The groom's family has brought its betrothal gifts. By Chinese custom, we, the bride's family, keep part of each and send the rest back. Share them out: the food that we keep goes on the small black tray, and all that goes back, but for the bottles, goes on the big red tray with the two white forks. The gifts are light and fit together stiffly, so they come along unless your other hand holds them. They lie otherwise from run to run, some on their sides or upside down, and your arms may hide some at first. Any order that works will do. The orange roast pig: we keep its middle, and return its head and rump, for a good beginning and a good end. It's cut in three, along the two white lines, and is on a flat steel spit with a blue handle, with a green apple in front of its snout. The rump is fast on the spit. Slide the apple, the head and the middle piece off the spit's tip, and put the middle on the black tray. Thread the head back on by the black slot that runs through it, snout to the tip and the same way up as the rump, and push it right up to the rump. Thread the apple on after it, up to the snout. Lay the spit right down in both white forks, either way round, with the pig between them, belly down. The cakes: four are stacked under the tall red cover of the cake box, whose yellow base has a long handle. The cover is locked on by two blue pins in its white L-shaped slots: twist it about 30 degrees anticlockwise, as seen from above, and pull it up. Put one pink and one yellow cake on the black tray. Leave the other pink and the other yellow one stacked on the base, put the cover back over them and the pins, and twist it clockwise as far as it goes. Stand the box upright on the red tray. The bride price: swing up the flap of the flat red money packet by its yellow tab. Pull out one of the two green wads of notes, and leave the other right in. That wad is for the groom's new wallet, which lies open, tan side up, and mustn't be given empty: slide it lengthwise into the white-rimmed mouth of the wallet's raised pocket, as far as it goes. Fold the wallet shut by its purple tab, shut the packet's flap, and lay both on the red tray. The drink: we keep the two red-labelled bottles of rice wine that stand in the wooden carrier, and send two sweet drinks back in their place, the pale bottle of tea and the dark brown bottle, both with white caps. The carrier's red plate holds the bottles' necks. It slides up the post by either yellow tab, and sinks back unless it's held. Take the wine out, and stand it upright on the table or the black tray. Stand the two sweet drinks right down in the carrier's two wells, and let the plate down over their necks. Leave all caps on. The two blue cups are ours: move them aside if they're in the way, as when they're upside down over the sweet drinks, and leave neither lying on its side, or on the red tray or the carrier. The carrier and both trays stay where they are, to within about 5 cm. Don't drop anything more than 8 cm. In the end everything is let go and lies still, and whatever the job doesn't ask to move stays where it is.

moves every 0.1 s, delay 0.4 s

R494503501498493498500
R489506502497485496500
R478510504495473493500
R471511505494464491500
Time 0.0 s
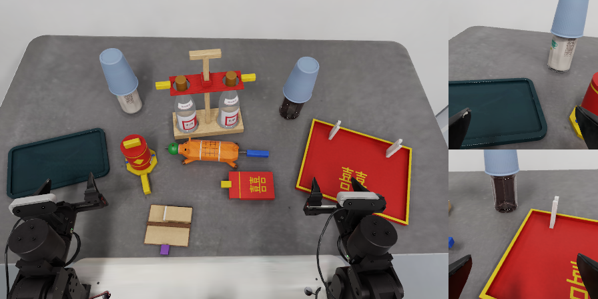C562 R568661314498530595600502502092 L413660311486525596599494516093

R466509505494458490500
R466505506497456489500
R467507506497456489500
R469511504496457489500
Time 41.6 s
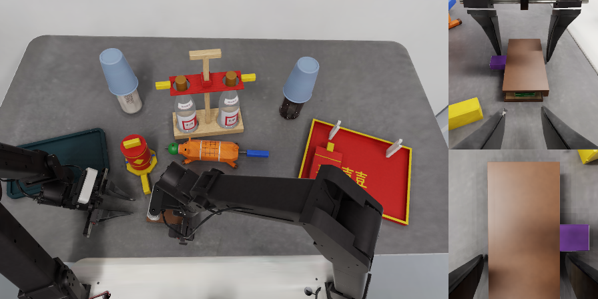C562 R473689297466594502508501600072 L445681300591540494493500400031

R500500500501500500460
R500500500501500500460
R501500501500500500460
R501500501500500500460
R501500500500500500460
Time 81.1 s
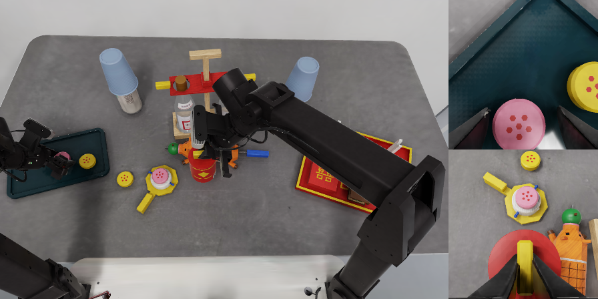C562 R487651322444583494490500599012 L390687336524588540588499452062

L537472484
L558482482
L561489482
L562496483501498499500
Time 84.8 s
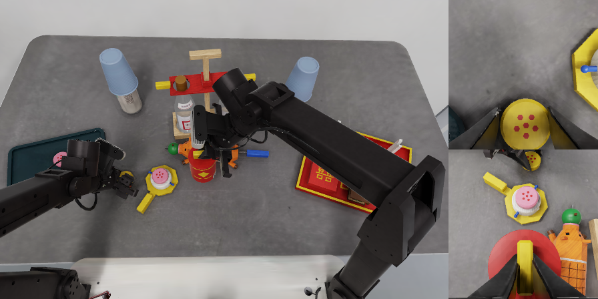C562 R487651322444583494490500599012 L435687323523588542588500452042

L537461499
L544475497
L543493497498498500490
L537502500499497499490
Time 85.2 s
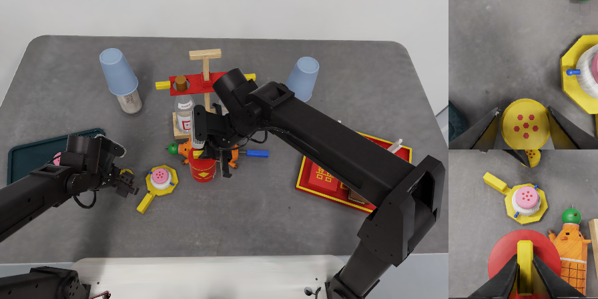C562 R487651322444583494490500599012 L440677323522588542587501451042

L525505501500497499490
L518502504502497499490
L509499505
L504497504
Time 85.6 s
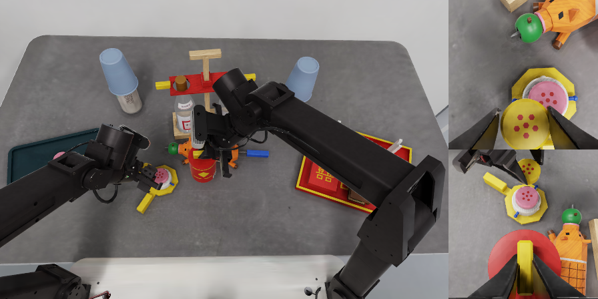C562 R487651322444583494490500599012 L456673321522589539587500451042

L501496504
L501496504
L502496504
L501496503
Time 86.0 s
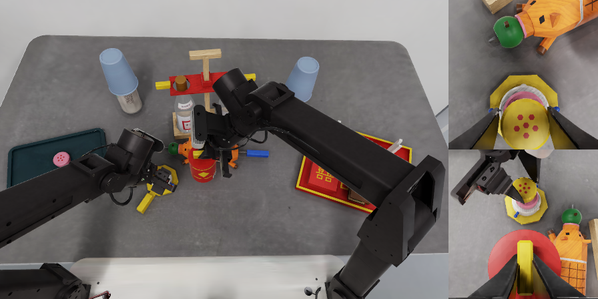C562 R487651322444583494490500599012 L460675322521589540588500452042

L501498502
L501498501
L500498501
hold
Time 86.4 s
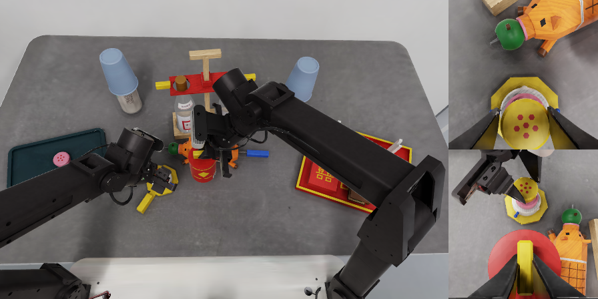C562 R487651322444583494490500599012 L460674322522589541588500453042

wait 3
L500506501
L501512502
L501513502
L500511501
L500506500
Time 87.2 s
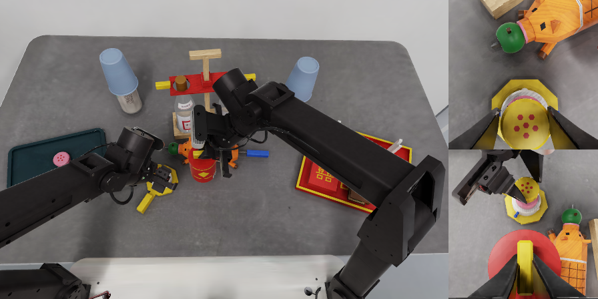C562 R487651322444583494490500599012 L460674323522588542588500453042

L499504499
L499503499500501500522
L499503499500501500522
L499502498500501500520
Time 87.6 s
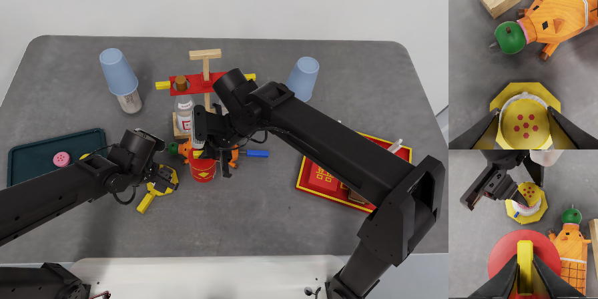C562 R487651322444583494490500599012 L460677323522588542588500453042

L500501498
L496488491
L492475483
L483491468508500495481
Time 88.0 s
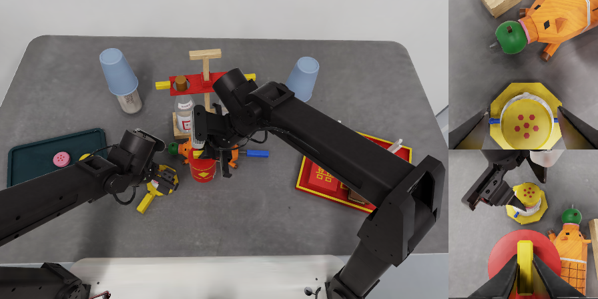C562 R487651322444583494490500599012 L460677324522588542588501453063

L477514456516499491481
L477526455519499489488
L482519465521499488500
L488511478515499491500
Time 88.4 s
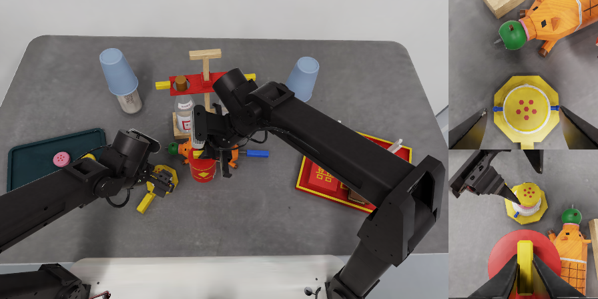C562 R487651322444583494490500599012 L457672318524585547588501453056

L492508486508499495500
L497502495503499498500
L499501498
hold
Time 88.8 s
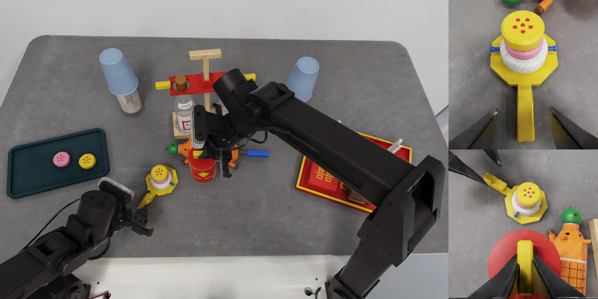C562 R487651322444583494490500599012 L449682301534570563588500453045

hold
hold
L502504505
L505509510
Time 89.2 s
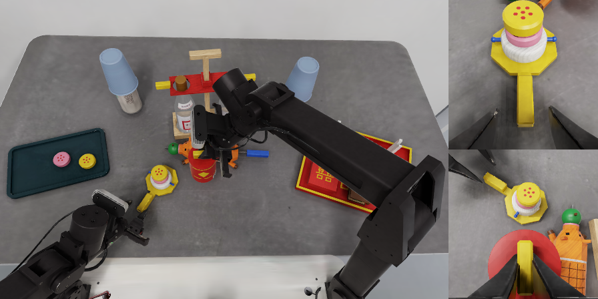C562 R487651322444583494490500599012 L448682300534567565588500453045

L508510514
L509508516503500498500
L507504514504500498500
L506501510503500498500
L503499505502501499460
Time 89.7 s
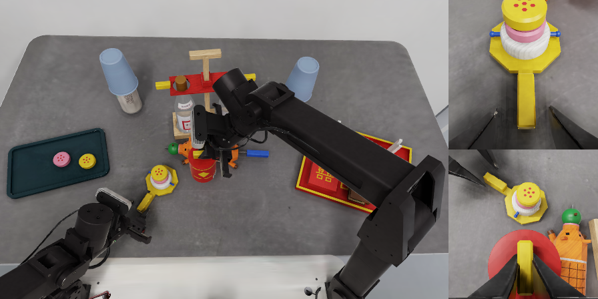C562 R487651322444583494490500599012 L449686302533570563589500454045

L501499502501501499460
L501499501501501500469
L502499501501501500484
L501499501501500500485
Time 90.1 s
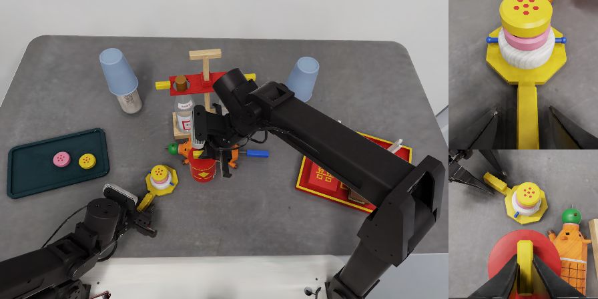C562 R487651322444583494490500599012 L451688306533568565589500455031

L501499500501500499485
R493495500
R485490500
R470486500500502500490
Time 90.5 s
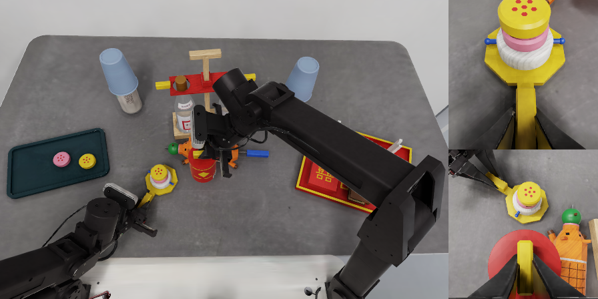C562 R487651322444583494490500599012 L451688306533568565589500454016

R461486499499503499490
R456493499499504499490
R455499498499504499490
R462507500499505499490
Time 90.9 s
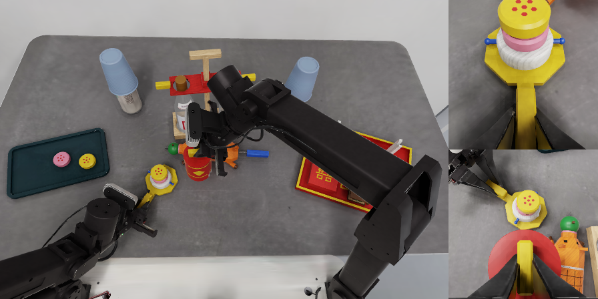C562 R482647322443582495489499599012 L451688306534567566589500454016

R467510502500504499490
R477510504500503499490
R484508504
R493504504
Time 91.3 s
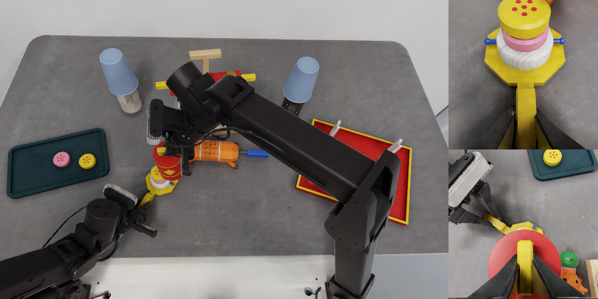C562 R465646320444582495492500600012 L451688306534567566589500454016

R497502504
R498501503
R498501503
R498501503
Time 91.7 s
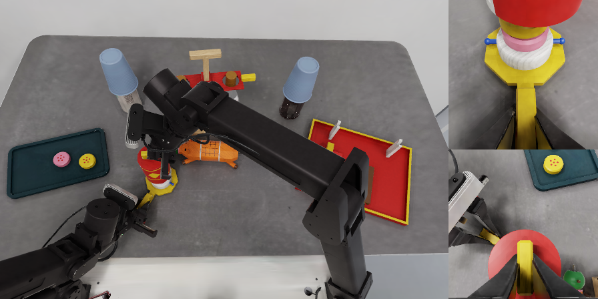C562 R458649320444583496494501600012 L451688306534567566589500454016

R498501503
R499501502
hold
hold
hold
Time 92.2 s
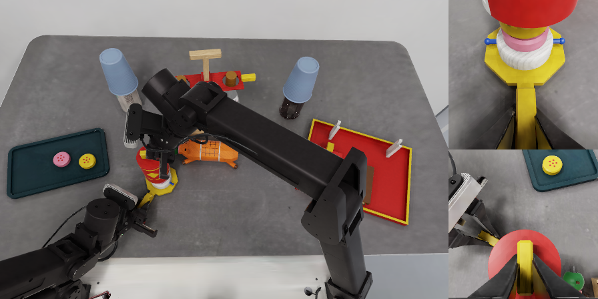C562 R458649321444583497494500600012 L451688306534567566589500454016

hold
R500505501
R499509501501499500490
R500516501
R501520501
R501520501
R500519501
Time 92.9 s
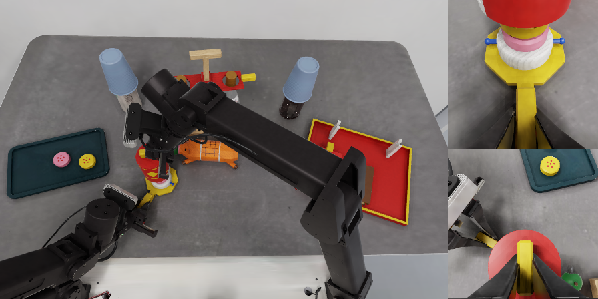C562 R458650321444583497494499600012 L451688306534567566589500454016

R500516501
R501514501
R501513501
R501513501
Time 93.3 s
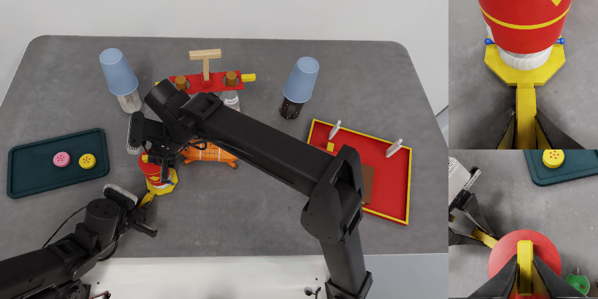C562 R458657321444583497494499600012 L451688306534567566589500454016

R501513500
R501512500
R501508500
R501506500
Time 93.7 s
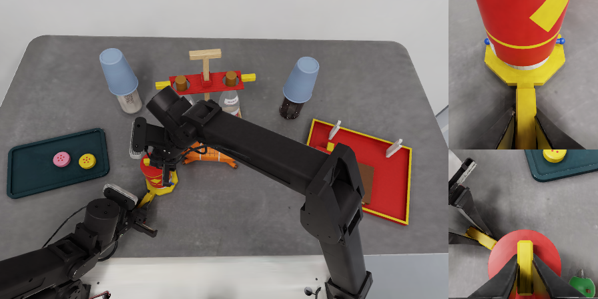C562 R458661321444583497494499600012 L451688306534567566589500454016

R501505500
R501505500
R501505500
R501505500
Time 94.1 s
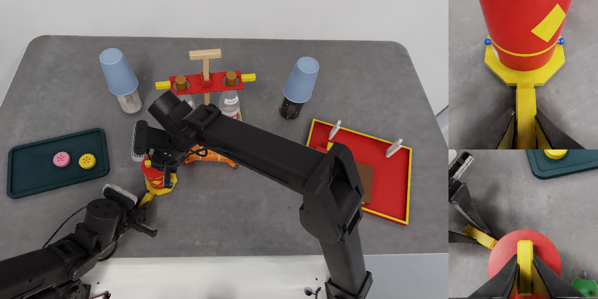C562 R458663321444583498494499600012 L451688306533567566589500455016

R501504500
R501503500
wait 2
R501501500500510499490
R501501500500519500490
